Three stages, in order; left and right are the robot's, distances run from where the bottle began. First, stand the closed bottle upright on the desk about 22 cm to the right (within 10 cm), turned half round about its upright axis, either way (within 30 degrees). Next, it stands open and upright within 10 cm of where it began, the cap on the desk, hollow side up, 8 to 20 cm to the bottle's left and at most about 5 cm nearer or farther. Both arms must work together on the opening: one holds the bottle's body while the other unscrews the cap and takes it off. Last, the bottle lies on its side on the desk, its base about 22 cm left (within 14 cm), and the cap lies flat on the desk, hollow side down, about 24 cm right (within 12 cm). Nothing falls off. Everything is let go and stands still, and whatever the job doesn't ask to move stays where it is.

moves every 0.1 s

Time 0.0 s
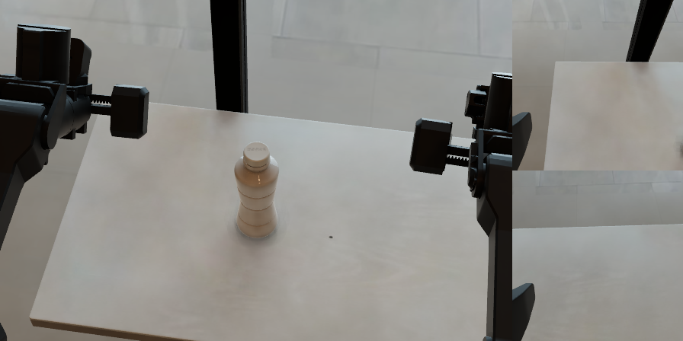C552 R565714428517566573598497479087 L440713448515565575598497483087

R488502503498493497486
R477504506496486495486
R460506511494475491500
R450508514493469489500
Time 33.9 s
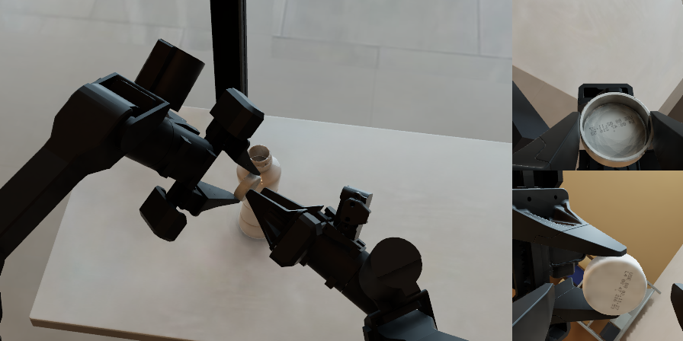C552 R492713411425479563528575560065 L492716411565574514560438551033

R491498507
R498500503
hold
hold
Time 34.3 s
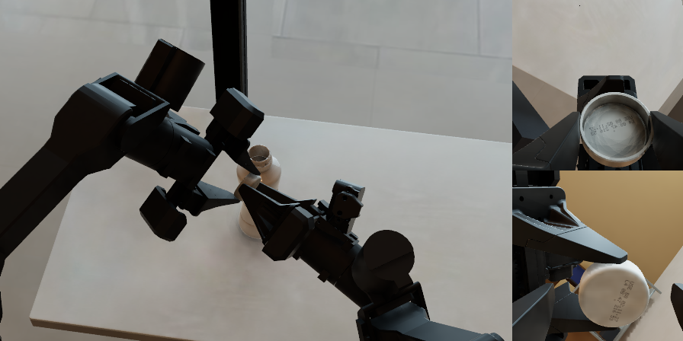C552 R491712412425478562529575560065 L492716411565574514560438551033

hold
hold
R500499500500500500460
R500499500500500500460
R499500500500500500473
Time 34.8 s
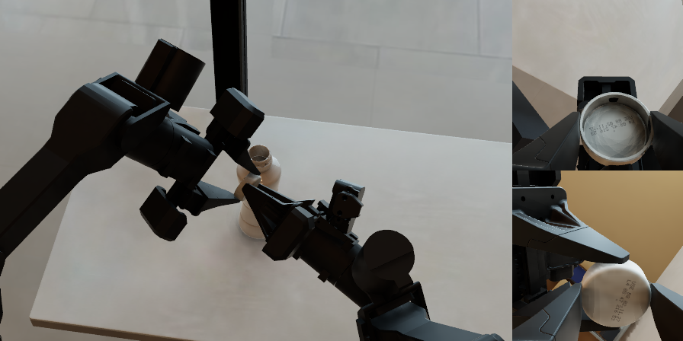C552 R490712412425478562528575560034 L492716411565575514560438551033

R500500500500500501489
R500500501500500500490
R500501501500500500490
hold
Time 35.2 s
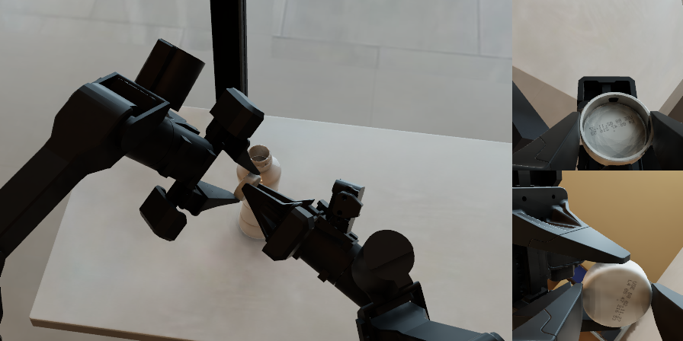C552 R490712412425478562528575560033 L492716411565575514560438551033

hold
hold
hold
hold
R500500499 L499500500500500500540
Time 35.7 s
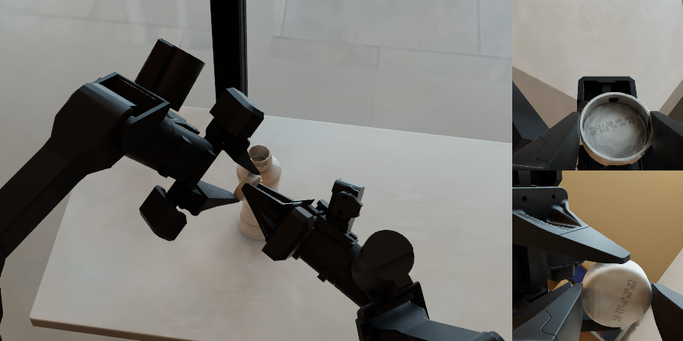C552 R490712412425478562528575561033 L492716411565575514560438551038

R501500499499501500490 L499499499500500500540
R502501500 L490491497502500501540
L482482497503499502522
R507502502498503496490 L467486508517500505505
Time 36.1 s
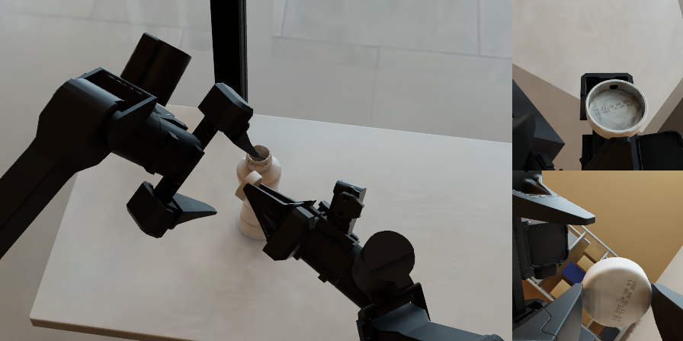C552 R491712412426479563529575559033 L487712410564575517560437548084

R513504504496506493490 L457498520530502509500
R521507509493510488490 L461519532536507516500
R527510514490514484490 L470532537536510520500
R533512518487516480490 L483544535535513522500
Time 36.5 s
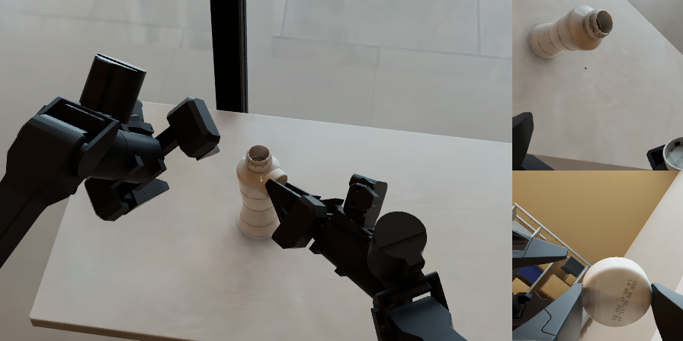C552 R500716417434501575551574544033 L474721423553571545577437509085

R535515519485516477490 L489548532534515522500
R540518522481516474490 L500553526532518522500
R543523524478515471490 L507555521531518520500
R546528525474512470490 L515555514529517518500
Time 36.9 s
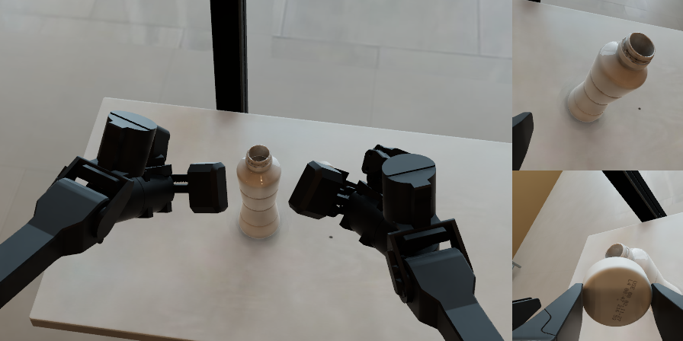C552 R516725426458543580582557512033 L474742434549561563587466465085

R547534525471509469490 L518553510527516515500
R547540524468504471490 L519546506523514512500
R547545523467501473490 L518541503520512510500
R545553521465498478490 L514529501515508507500
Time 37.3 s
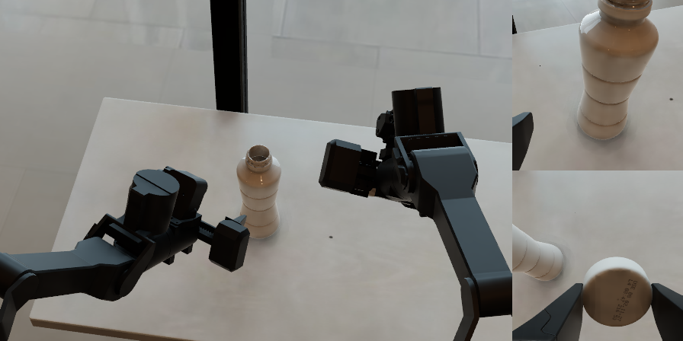C552 R535743435486585551597522491033 L482759437553548570581493442085

R543557520465496481490 L510520501510505504500
R538563517468494486490 L504509501505502502500
R534566515471493490490 L501504500
R525567511478495494490
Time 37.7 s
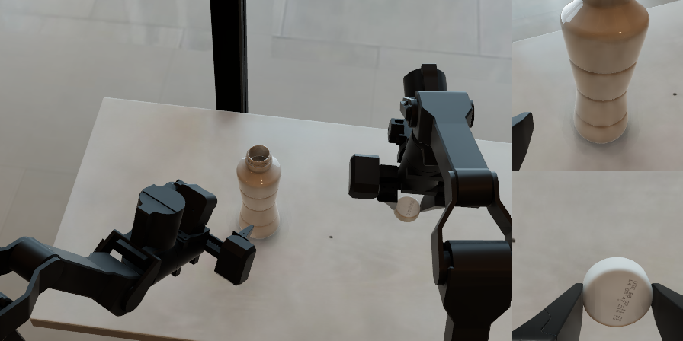C552 R550770440499600509600501494033 L484763437555544571579499439085

R517567508485496496490
R508553504492498498490
R504538503497499499490
R502523501
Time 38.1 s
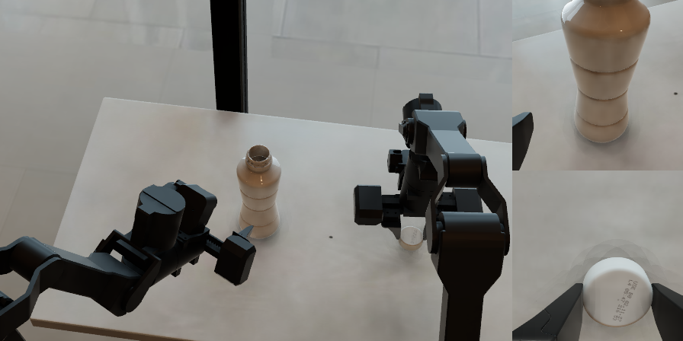C552 R553789441501600499600499497033 L484763437555544571580499439085

R501516500
R500507500
R500502499
hold
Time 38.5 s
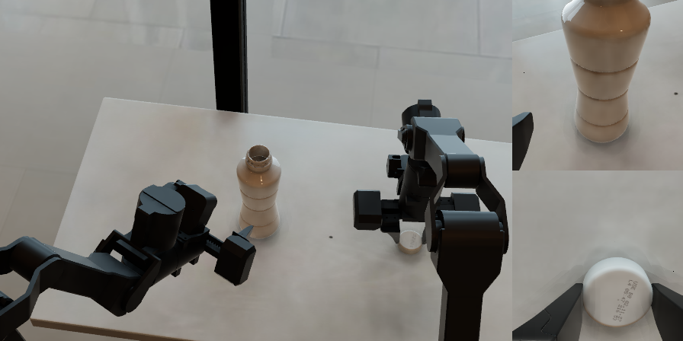C552 R553791441502600499600498497033 L484763437555544571580499439085

R500502499
R500502499
R501502499
R500502499
R500502499
R500502499
R500502499
R501502499
R500502499
R501502499
hold
R501501499500500500532 L504504507
R500500499500500500532 L510508513501501499500
R500492498500500500524 L518514525503500497500
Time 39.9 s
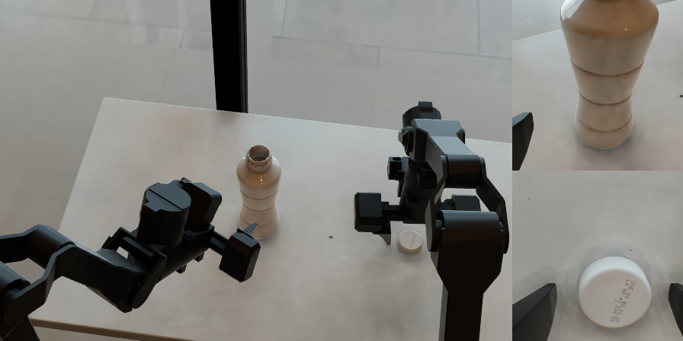C552 R553792440502600499600498497064 L486766441555544571580499440085

R501480499 L524518532505500496500
R504465496504501500500 L522515529505500496500
R506456492507502500500 L517511523504500497500
R508453489509503499500 L513509518503500498500
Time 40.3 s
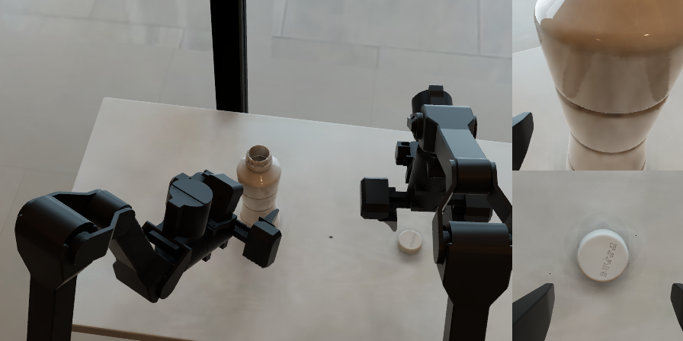C552 R555778439502600505600498495065 L494772451557537574579499439085

R510454487510503499500 L512507516503500498500
R508464488509503499500 L507503509
R506474491507502500500 L502500503
R504488494503501500500
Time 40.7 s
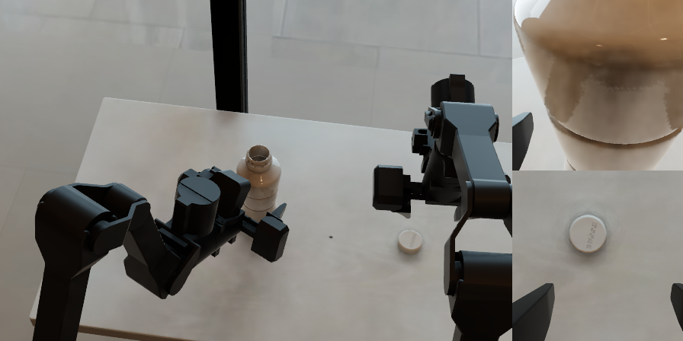C552 R558765435503599515600498492065 L497773454557535574579499439085

R501495499
hold
hold
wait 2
L500500500500500500460
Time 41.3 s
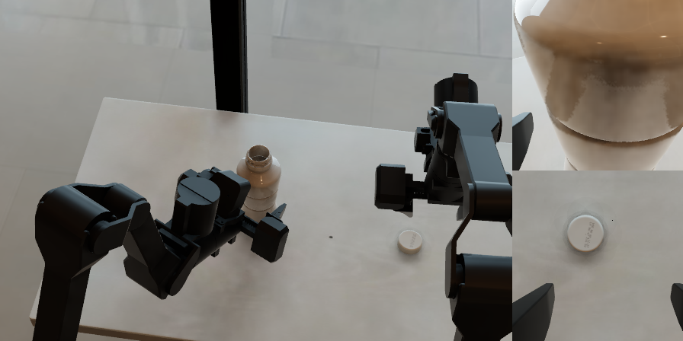C552 R558765435503599516600498492065 L497773454557535574579499439085

L501500500500500500460
L500500500500500500465
L500499501500500500483
L500500500500500500485
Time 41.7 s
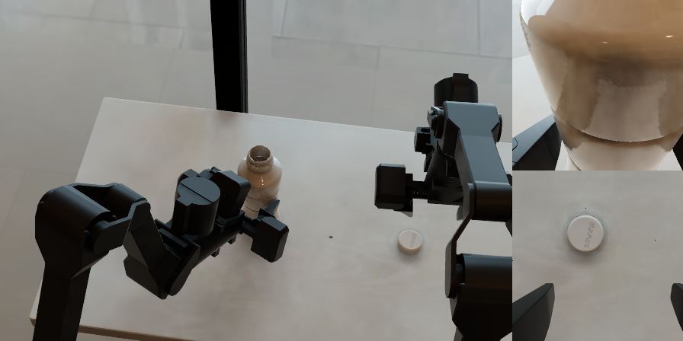C552 R558764435503599516600498492065 L496773454557535574579499439052

L500499500500500500485
L500500500500500500485
L501494500
L500488500
L500484500
L500484500
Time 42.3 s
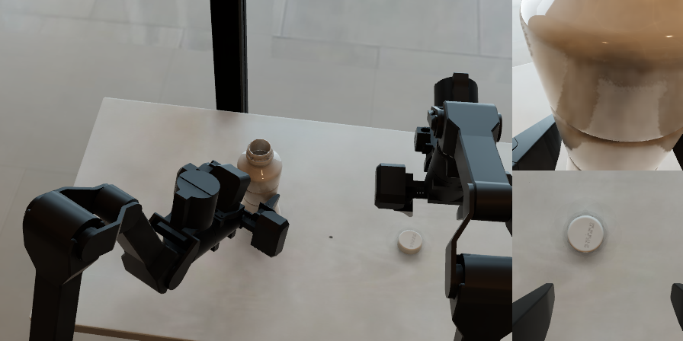C552 R558764435503599516600498492065 L496769454557535574579499439052

L500490500
L501496500
hold
hold
L497498501497500503490
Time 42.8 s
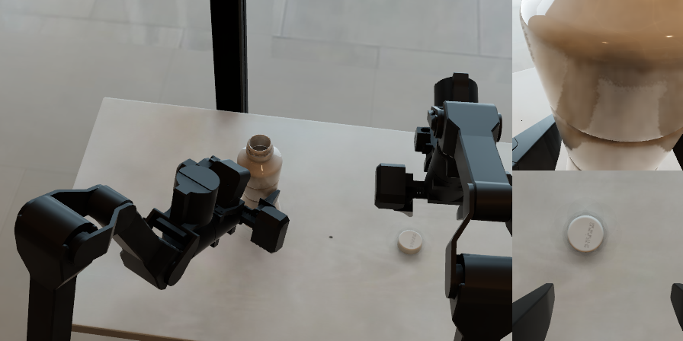C552 R558764435503599516600498492065 L496767455557536574580499439052

L494497502494499507490
L490497504490498513490
L486497506488498518490
L482496506487499521490
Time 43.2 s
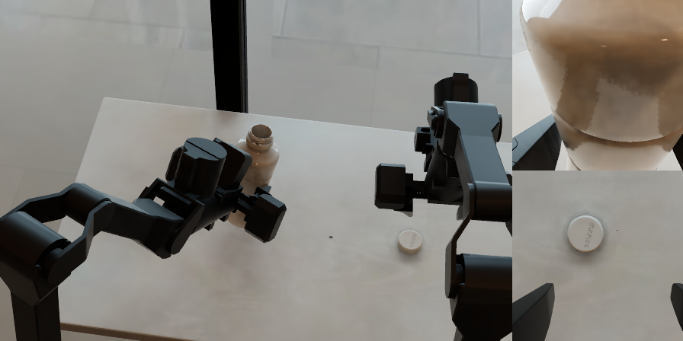C552 R558764435503599516600498492065 L492766456547556569580506440052

L480497506486500523490
L479498507484502525490
L477499507483503527490
L474502507482506530490
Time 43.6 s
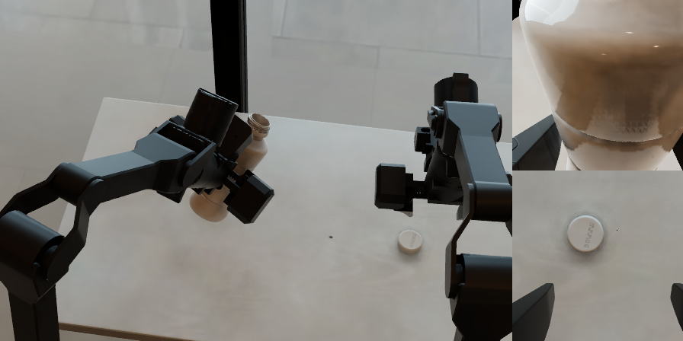C552 R558764435503599516600498492065 L482765458524582552573521435052

L472504507481510532490
L471507507479514531490
L470508508478516530490
L471511508476517527490
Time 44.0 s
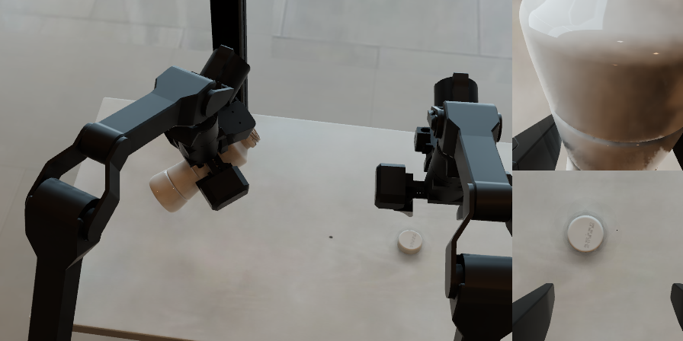C552 R558764435503599516600498492065 L470768461493597524548525416052

L472513507475518525490
L475522505474518521490
L477529504474517519490
L486532502483511511490
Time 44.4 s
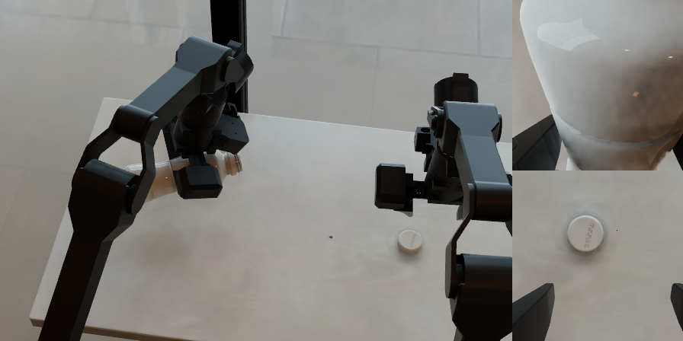C552 R558764435503599516600498492065 L461777463468595495521503402052

L494529500492505505490
L500521501
L500514500
L499507499
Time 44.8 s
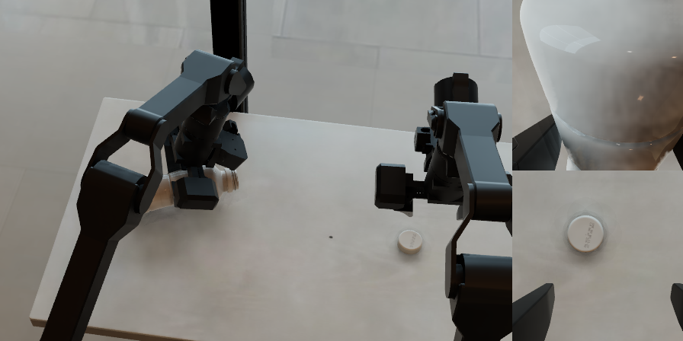C552 R558764435503599516600498492065 L460785463466594493519499402052

L499503499
hold
hold
hold
hold
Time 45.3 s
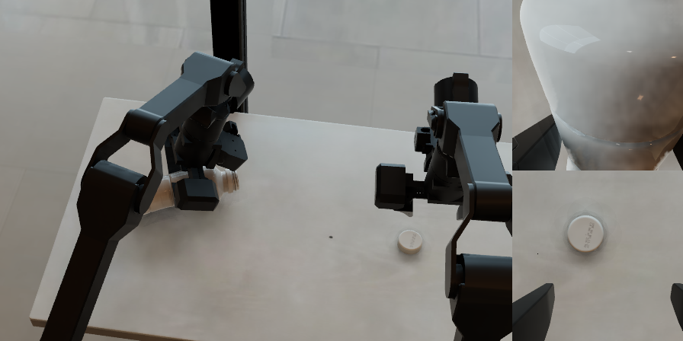C552 R558764435503599516600498492065 L460786464466594493519500402052

L501499500500500500529
L501498500500500500529
L503488501500500499523
L505480500
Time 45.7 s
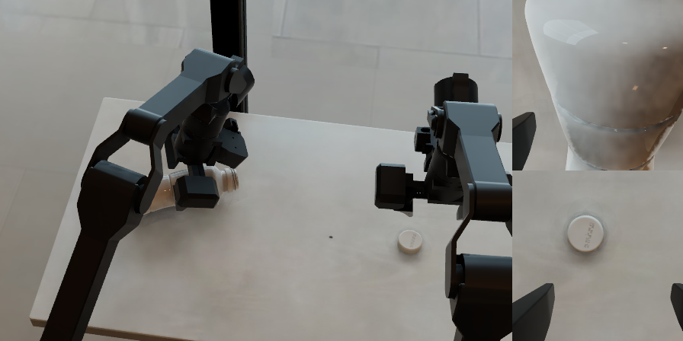C552 R558764435503599516600498492065 L461783464466594493519500402082

L503467499504498496500
L500459498506497493500
L494456498508495489500
L490457497510495487500
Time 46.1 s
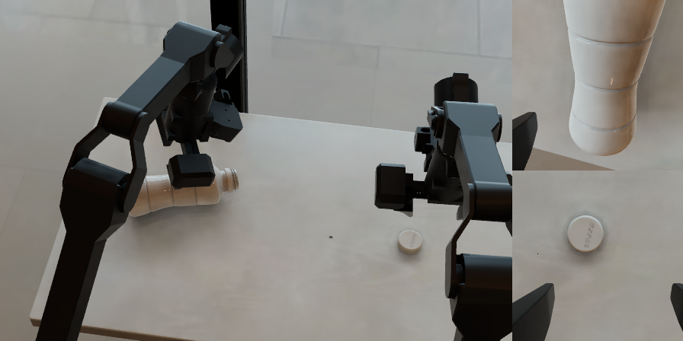C552 R558764435503599516600498492065 L460769463474597498523504403080

L488466494509495488500
L490474497508496490500
L495488498504498495500
L499496499
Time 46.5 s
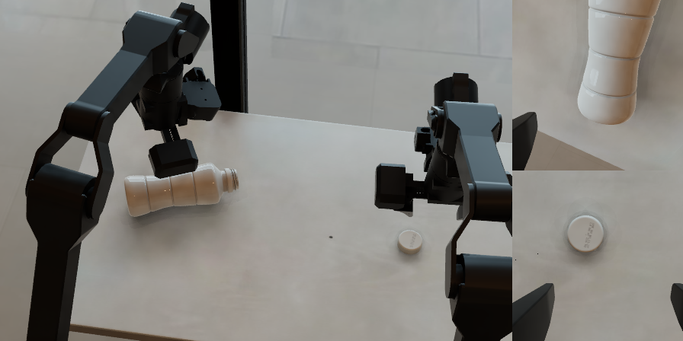C552 R558764435503599516600498492065 L456758462487599508530511405080

hold
hold
hold
hold
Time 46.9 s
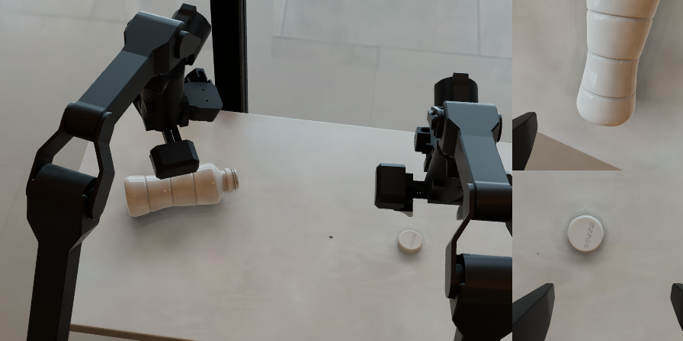C552 R558764435503599516600498492065 L457758462487599508530511405080

hold
hold
hold
hold
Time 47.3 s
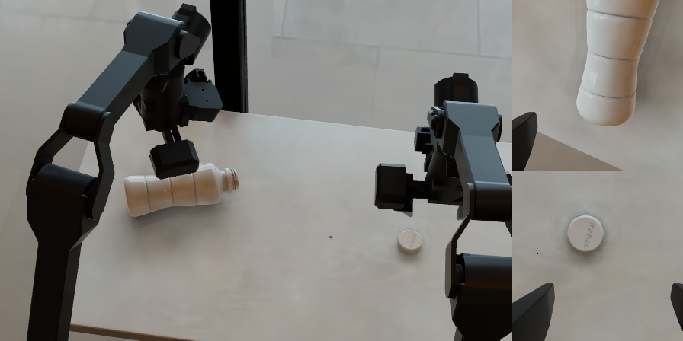C552 R558764435503599516600498492065 L457758462487599508530511405080

hold
hold
hold
hold
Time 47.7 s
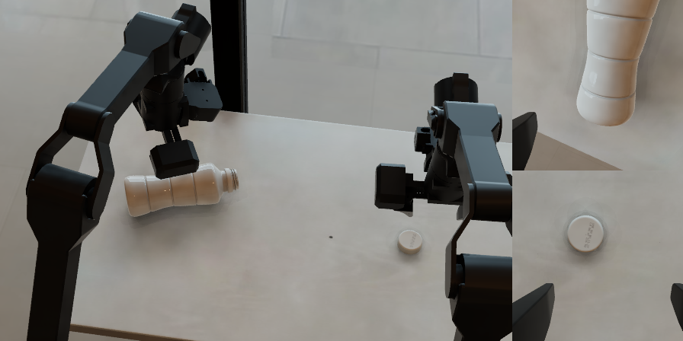C552 R558764435503599516600498492065 L457758462487599508530511405080

hold
hold
hold
hold
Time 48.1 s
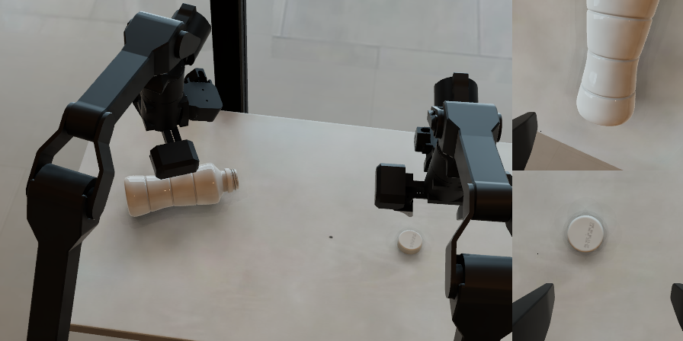C552 R558764435503599516600498492065 L457758462487599508530511405080

done
